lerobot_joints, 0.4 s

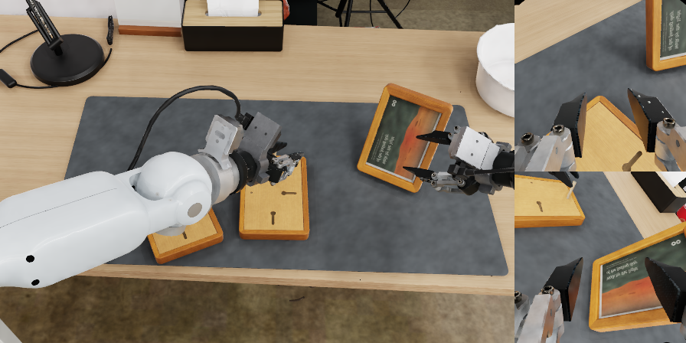R joints 25 27 -68 83 52 3 -32, 653 -222 148, 58 65 -49, 81 -40 42, 55. L joints -24 -56 74 -83 -95 12 -11, 699 -27 93, 66 -55 -51, -63 -78 3, 38. Camera 78 17 841, 61 2 -79, 3 -100 0
{"right_j1.pos": 25.1, "right_j2.pos": 27.1, "right_j3.pos": -67.6, "right_j4.pos": 83.5, "right_j5.pos": 51.9, "right_j6.pos": 3.3, "right_j7.pos": -32.3, "right_grip.pos": 55, "left_j1.pos": -24.0, "left_j2.pos": -55.7, "left_j3.pos": 74.4, "left_j4.pos": -83.3, "left_j5.pos": -95.3, "left_j6.pos": 11.9, "left_j7.pos": -10.5, "left_grip.pos": 37}

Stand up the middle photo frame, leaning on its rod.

{"right_j1.pos": 21.0, "right_j2.pos": 25.5, "right_j3.pos": -70.1, "right_j4.pos": 92.2, "right_j5.pos": 35.8, "right_j6.pos": 13.0, "right_j7.pos": -18.0, "right_grip.pos": 55, "left_j1.pos": -22.1, "left_j2.pos": -53.5, "left_j3.pos": 73.3, "left_j4.pos": -87.2, "left_j5.pos": -93.3, "left_j6.pos": 10.3, "left_j7.pos": -16.8, "left_grip.pos": 37}
